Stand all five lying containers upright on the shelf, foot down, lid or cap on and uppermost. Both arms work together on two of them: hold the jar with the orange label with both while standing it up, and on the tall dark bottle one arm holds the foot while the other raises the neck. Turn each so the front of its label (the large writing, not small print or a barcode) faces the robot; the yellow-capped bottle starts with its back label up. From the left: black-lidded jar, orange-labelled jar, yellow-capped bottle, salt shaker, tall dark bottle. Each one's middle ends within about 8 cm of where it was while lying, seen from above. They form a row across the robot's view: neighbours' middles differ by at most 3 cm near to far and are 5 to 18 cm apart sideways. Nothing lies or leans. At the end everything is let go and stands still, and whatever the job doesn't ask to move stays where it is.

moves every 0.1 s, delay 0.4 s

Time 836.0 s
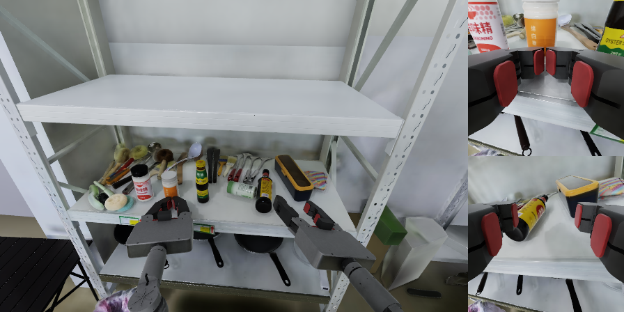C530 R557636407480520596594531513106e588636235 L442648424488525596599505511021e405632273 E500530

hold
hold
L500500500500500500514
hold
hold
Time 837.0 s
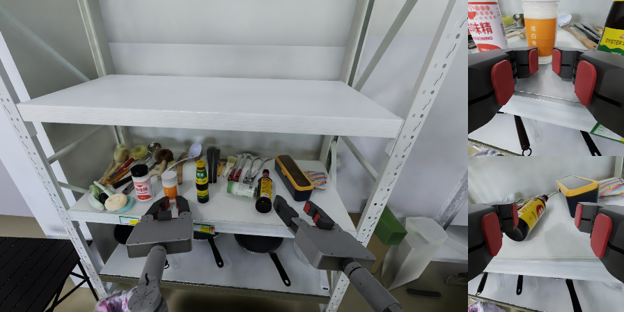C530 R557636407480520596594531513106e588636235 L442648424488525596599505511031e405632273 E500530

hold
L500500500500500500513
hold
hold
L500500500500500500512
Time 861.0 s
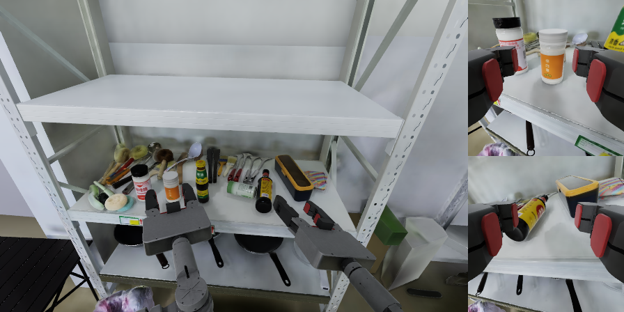C530 R558639404479520596594531514106e591639232 L444635415465519592594508534106e425627280 E500530

L512497497493502493500e503492510
L523497495489505491500e504489514
L537495491488509490500e505486516
L548494486487512490500e505485516
L551494483488514492500e505486515
L546493483491513495500e504488512
L530495488495509497500e502492507
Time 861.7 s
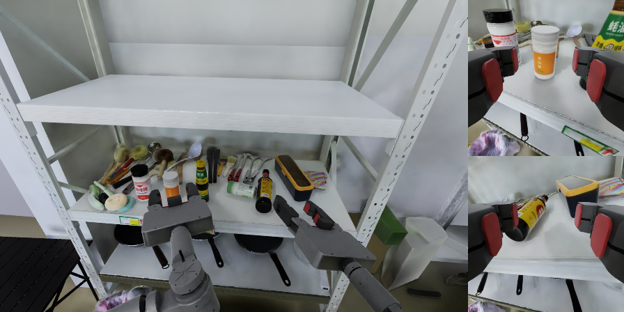C530 R558639404479520596594531514106e591639232 L450634413472532590596501529106e426624284 E500530

L513498495498504499500e501497503
L503500498
hold
hold
hold
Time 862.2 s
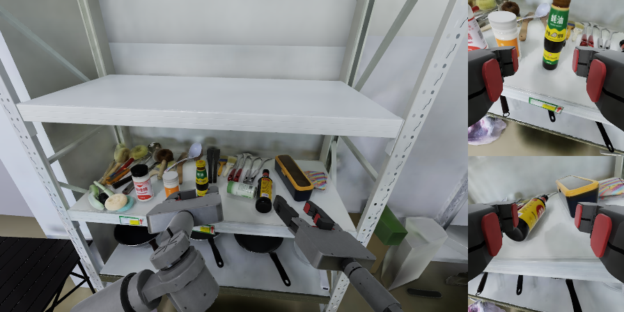C530 R558639404479520596594531514106e591639232 L471631407494548588599494510106e428619289 E500530

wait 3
R497501499500500499500e499500500
R487505495498499497500e501500502
R477508490495498495500e505501506
R473511485494499494500e509501508
R476509481495501493500e511501509
R483503478497504492500e512501510
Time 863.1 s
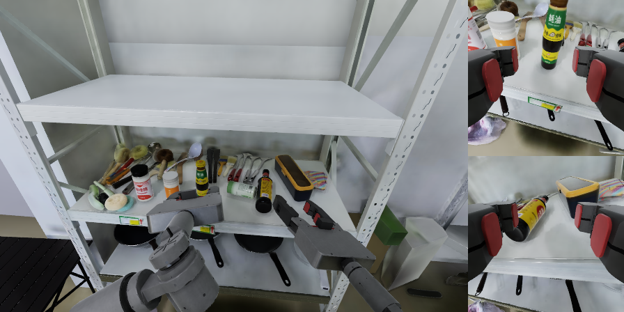C530 R557639404479520596594530514106e591639233 L471630406494548588599494510106e428619290 E500530

R491496476499506492500e511500510
R499488475501508494500e510500510
R503482475503508497500e509500509
R506479478505508498500e509500507
R506481482505506499500e506500505
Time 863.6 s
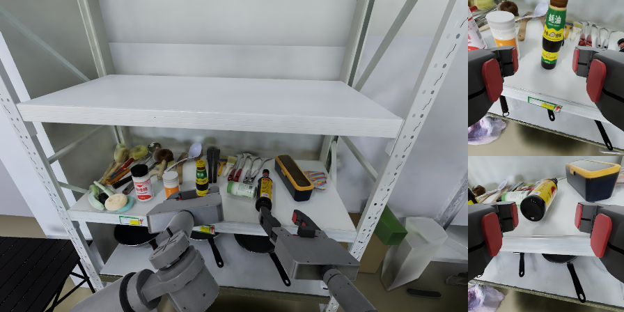C530 R545643394484531594597521510106e595639236 L471630406494548588599494510106e428619290 E500530

R504486488504504500500e504500502
R502495495e502500501
hold
hold
hold
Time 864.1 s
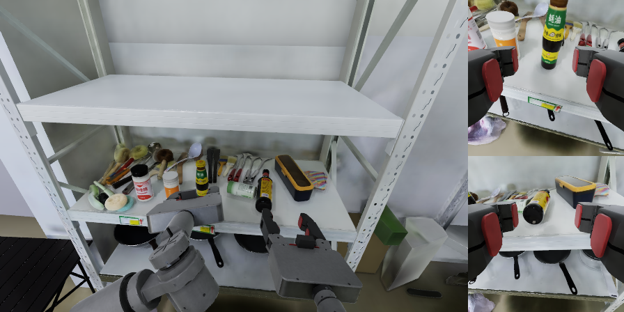C530 R546635383497525597599516499106e599639240 L471630406494548588599494510106e428619290 E500530

hold
R493504502499499500500e498500506
R474514505497498501500e492498520
R454524509495498501500e482494538
R445528513494499499500e474488552
R452524518495501495500e470480560
R471514522498505492500e469473560
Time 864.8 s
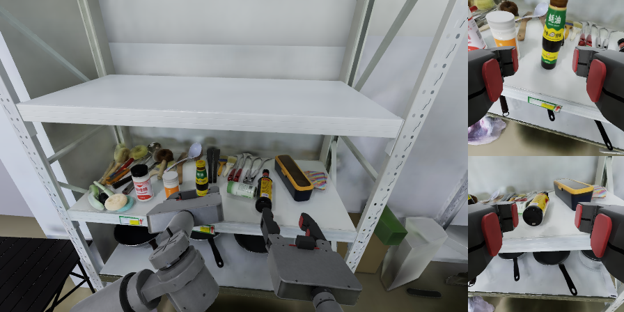C530 R544635383498525597599516498106e598638243 L471630406494548588599494510106e428619290 E500530

R493500527501508491500e471468554
R510486528504511491500e474467545
R518478524505511493500e479471533
R514480516504507496500e488482519
R506491507502503498500e496493507
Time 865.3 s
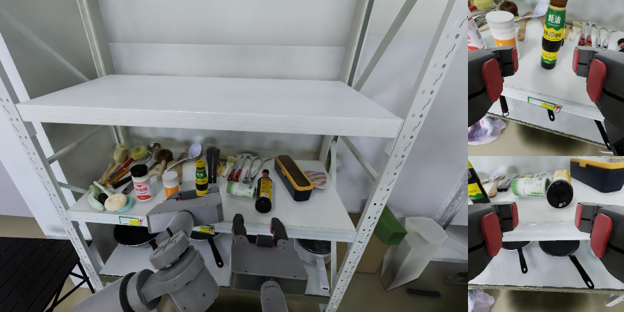C530 R522644394503533594599509494106e584627271 L470627409494548588599494510106e426615293 E500530

R501497501
hold
hold
hold
hold
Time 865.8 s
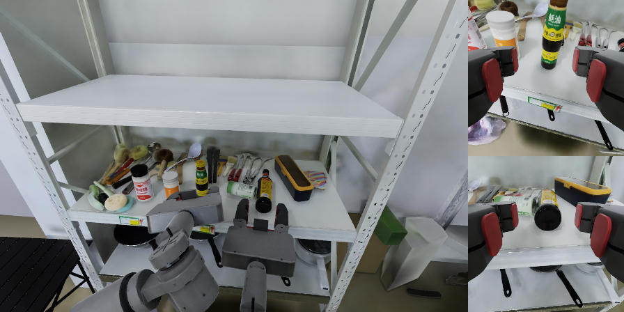C530 R530640400518526595598501482106e578620281 L471631406494548588599494510106e428619290 E500530

R501504505500499500500
R502507509
R503508510500498500500
R504508510e512498509
R503507509500499500500e510496510
R502506508
R501505506500499500500
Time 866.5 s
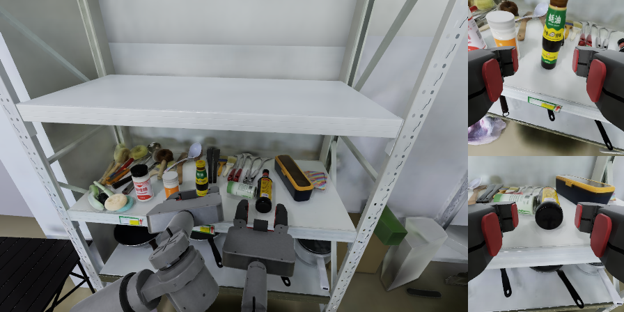C530 R530642402516526595599501483106e579620282 L471631406494548588599494510106e428619290 E500530

R501504506
R501502507
R501502507e504495508
R501502506e504494508
R502501506
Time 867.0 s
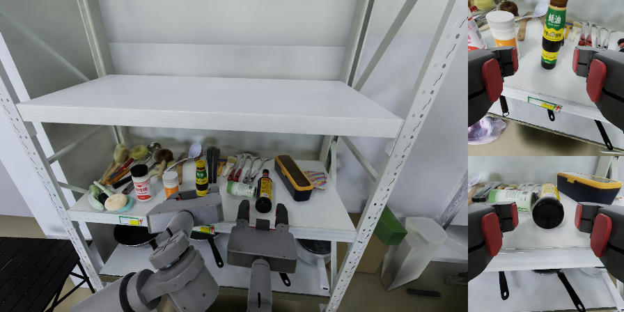C530 R531645406515526595599501484106e582619284 L471631406494548588599494510106e428619290 E500530

R501501505
R500501504
R500501504
R501501504
R501501504e504495507
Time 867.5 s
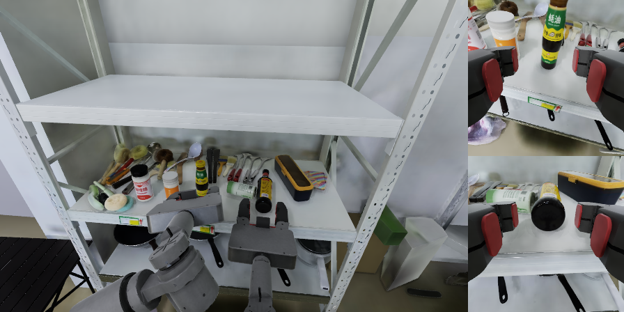C530 R532646409514526595599501485106e583617287 L471631406494548588599494510106e428619290 E500530

R500502504e503494508
R501501505
R501501504
R501501504
R500501504
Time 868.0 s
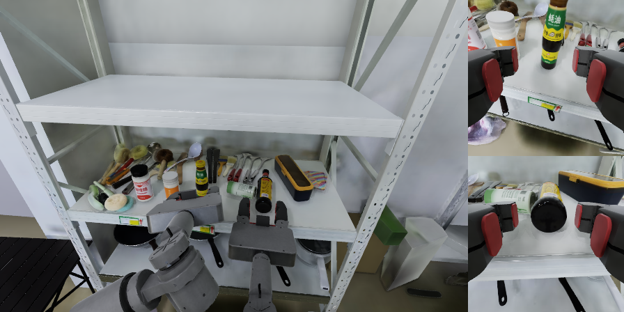C530 R532647411514526595599501485106e583616289 L471631406494548588599494510106e428619290 E500530

R500501504
R500501502500499500460
R500500501500499500460e503497504
R501500500500500500460e501497504
R500499500500500500460
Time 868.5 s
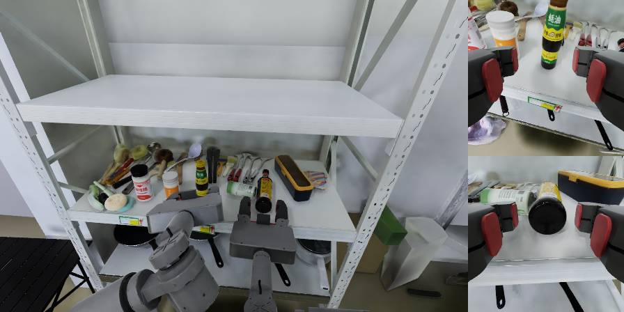C530 R533648413515526595599501485106e584614290 L471631406494548588599494510106e428619290 E500530

R500500500500500500460
R500500500500500500463
R500499500500500500469
R500499500500500500469
R500500500500500500469
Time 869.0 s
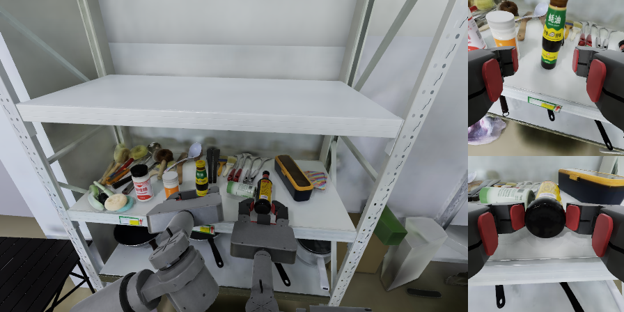C530 R533648414514527595599501485045e584614291 L471631406494548588599494510106e428619290 E500530

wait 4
R501500495502501500490
R501499489503501500490
R501498486503501499490
R501499485503501499490
R502499485503501500490
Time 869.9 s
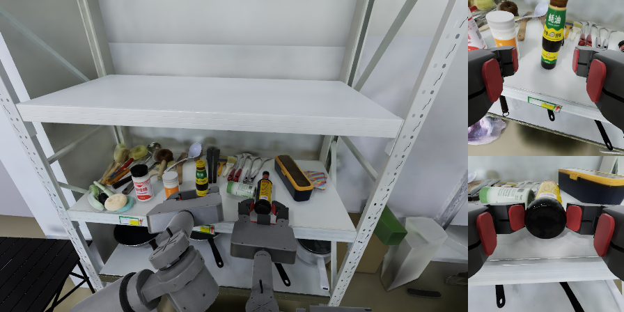C530 R533648413514527595599501485042e584614291 L471631406494548588599494510106e428619290 E500530

R502499485503501500490
R501499489503501499490
R501500489503502499490e495500498
R501500487503502499490e495501497
R502500486503501499490
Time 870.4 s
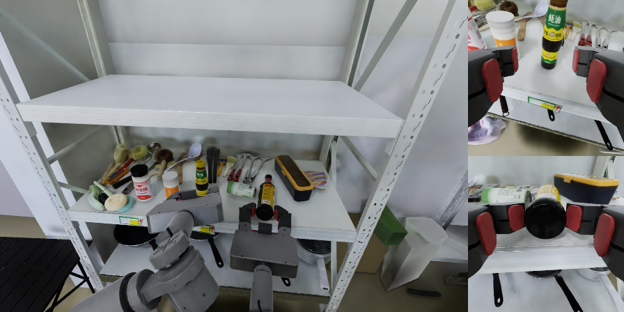C530 R534648406516521596599501483041e584617287 L471631406494548588599494510106e428619290 E500530

R502500486503501500490
R502501486503501500490
R502501487503501499490
R501501488
R501500493
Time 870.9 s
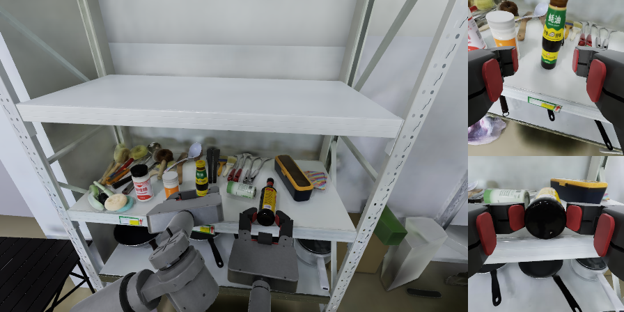C530 R534648400519516597598500481041e581618285 L471631406494548588599494510106e428619290 E500530

R502500494502501500490
R501501493
R501501492502501500490
R501501492
R501500493502501499490
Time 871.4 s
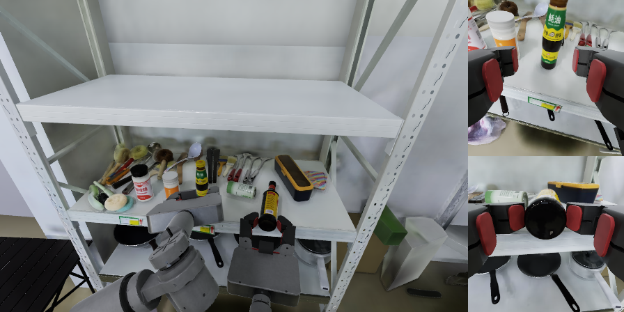C530 R535648394520512597598500480041e580621282 L471631406494548588599494510106e428619290 E500530

R501500494
R500500494
R500501495
R501501496501500500490
R501501496
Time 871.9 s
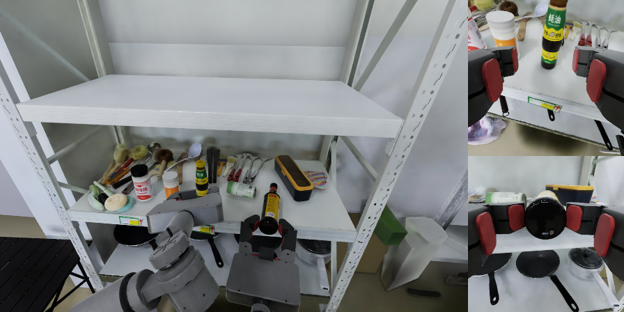C530 R536648391522509597598501478041e579622279 L471631406494548588599494510106e428619290 E500530

R500500495501501500490
R501501495
R501501495501500500490
R500500496502500500490
R500500496e496498500
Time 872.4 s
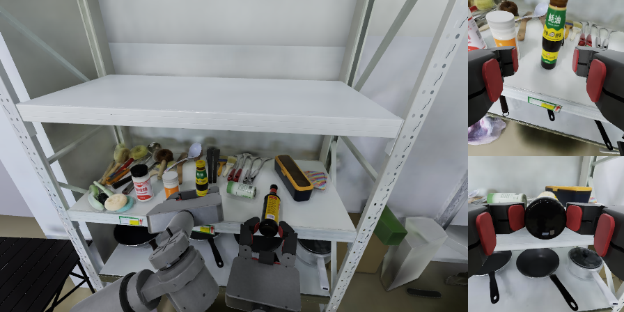C530 R535648388522507597598501478040e578622278 L471631406494548588599494510106e428619290 E500530

R501501496e496498501
R501501496501501499490
R501501496
R501500498496500482490
R500500500491498465490
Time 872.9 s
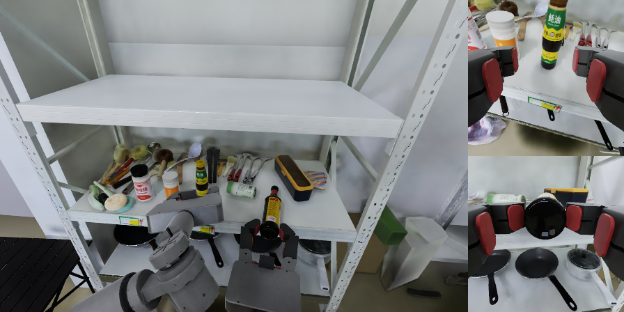C530 R536648386523505597597501477040e577623277 L471631406494548588599494510106e428619290 E500530

R500501500490498458490
R500501500491499458490
R501501500490499458490
R501500500490499458490
R500500500490498458490
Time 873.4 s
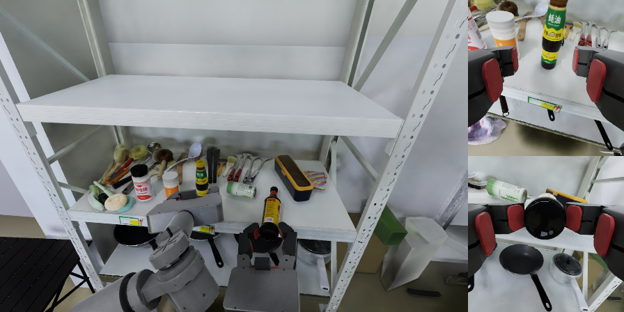C530 R535648385523504597593468480040e575621278 L471631406494548588599494510106e428619290 E500530

R501501500490499458490
R501500500495499476540
R501501500498500494540
R500500500500500500540
R500500500500500500535
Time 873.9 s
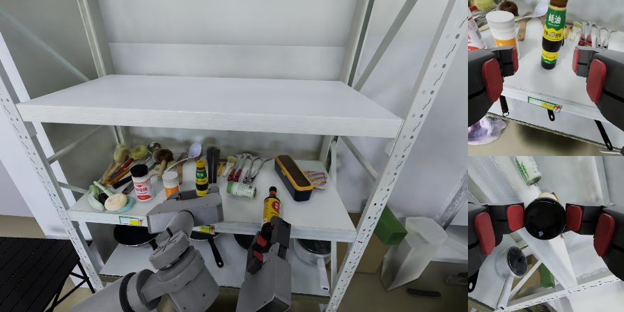C530 R535648385523504597542410494039e574618281 L471631406494548588599494510106e428619290 E500530

R500500500500500500540
R500501500500500500518
hold
hold
hold
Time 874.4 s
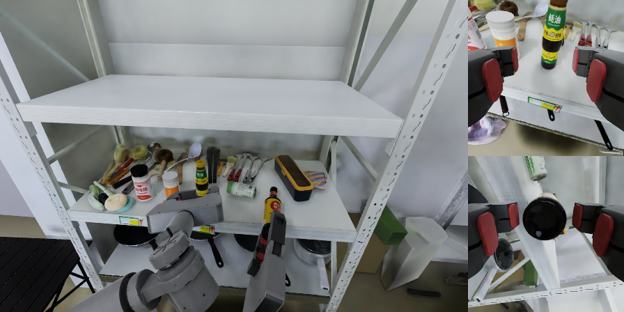C530 R536648385523504597530405497098e574617282 L471631406494548588599494510106e428619290 E500530

R500500500504501518500
R500500500508501535500
R500500500510501542500
R500500500510502542500
R501501499509502542500
R500501499509501541500e504510488
R499500500510501541500e503509488
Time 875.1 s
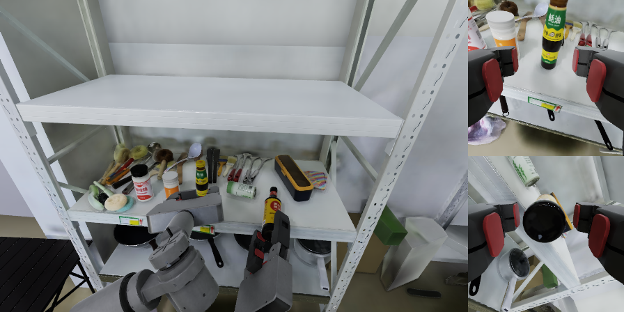C530 R535647385523503597559420489106e574619281 L471631406494548588599494510106e428619290 E500530

R499501500510502542500
R500501500505501524500
R500500499501500506500
hold
hold
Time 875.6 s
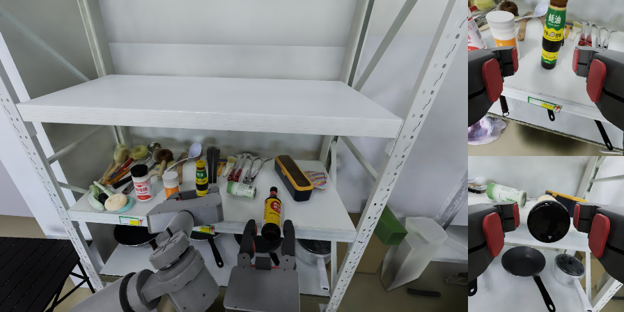C530 R536648385523503597597487477106e576623276 L471631406494548588599494510106e428619290 E500530

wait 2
L501500501e500500500
L505500504501501498500e497501501
L511500507502503496500e493502501
L516499510503504494500e489503501
L521499512503505492500e487503502
L526499513503507491500e484504502
